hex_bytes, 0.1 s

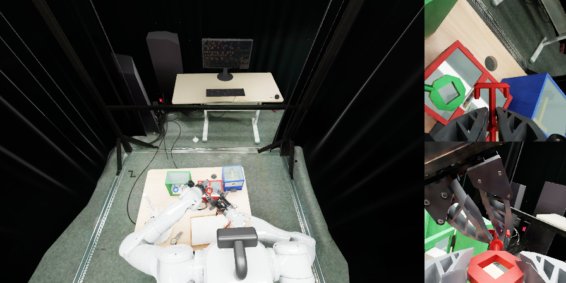R -29 1036 461, -67 2 75, 72 -25 65, 42. L -62 1031 493, 21 74 64, 62 -61 50, 6. Camera 1274, -1 77 64, 100 1 0

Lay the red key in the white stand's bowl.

8008008008008008004C7800800800800800800FFF
